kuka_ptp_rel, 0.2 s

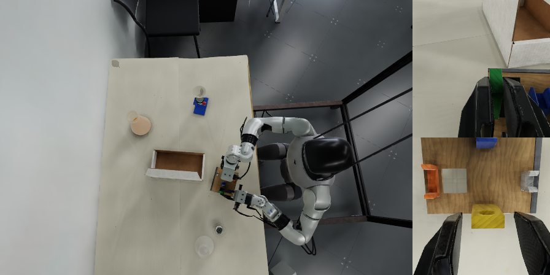R joints -76 -27 50 2 -7 89 76, 307 -21 84, 12 28 -95, 93 -37 1, 41. L joints -25 54 -42 -25 -58 11 37, 340 84 84, 89 -35 -28, -37 -93 0, 10. Camera 417 89 1143, -2 -25 -97, -100 10 0

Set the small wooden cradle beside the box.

R: PTP_REL {A1 0.45, A2 0.73, A3 -0.16, A4 0.89, A5 0.04, A6 -0.62, A7 -0.79}
R: GRIP(42.0)
L: GRIP(0.0)
